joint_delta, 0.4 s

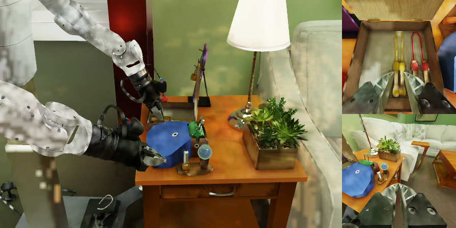R joints -64 -12 20 -97 67 -8 -2, 479 -281 151, 77 36 -53, 42 -91 0, 7. L joints 72 -52 -41 -89 -80 37 44, 453 192 21, 44 -1 -90, -2 -100 0, 21. Camera 527 -976 681, -2 87 -49, 100 3 0

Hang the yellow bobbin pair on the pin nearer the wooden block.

R500500500500500500500499 L501506495484490506512495
